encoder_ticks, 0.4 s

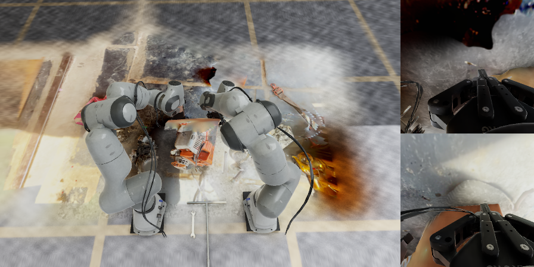R joints -128 -29 149 -122 42 133 -159, 476 -72 38, -21 19 -96, -49 -87 -6, 0. L joints 25 35 -41 -122 24 129 143, 464 146 27, -30 0 -95, 10 -99 -3, 0. Camera -193 16 1232, 46 0 -89, -2 -100 -1
592,1714,3742,661,2522,3556,236,0,2331,2442,1577,663,2316,3515,3669,0

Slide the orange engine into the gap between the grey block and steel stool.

597,1722,3745,648,2523,3554,237,0,2338,2431,1567,641,2305,3518,3669,0
